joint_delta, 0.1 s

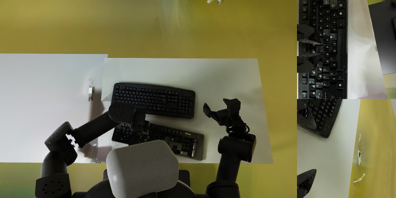R joints 7 -8 -19 -115 11 46 43, 479 -343 121, 77 21 -59, 25 -97 -2, 92. L joints -42 23 -67 -87 -54 -44 -83, 331 23 36, 0 0 -100, 21 98 0, 20. Camera 69 -24 1301, 33 1 -94, 1 -100 -1

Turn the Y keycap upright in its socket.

L499502502493507502492509
